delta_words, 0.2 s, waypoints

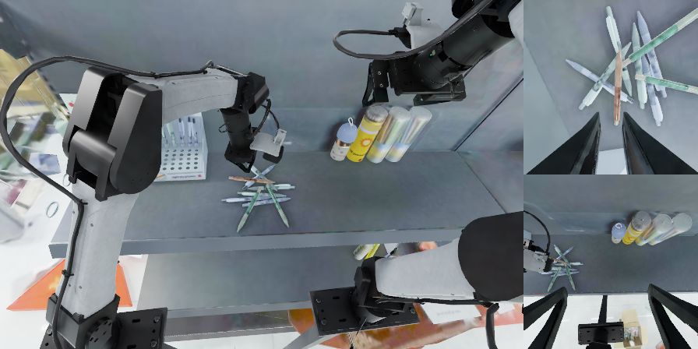R 251 248 389, -5 87 49, 99 0 10, 98. L -10 498 442, 17 98 4, -19 7 -98, 28. Camera 565, 4 77 63, 100 -5 0

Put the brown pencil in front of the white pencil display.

L right 5 down 3 near 2 cw 1 tipright 1 close 1
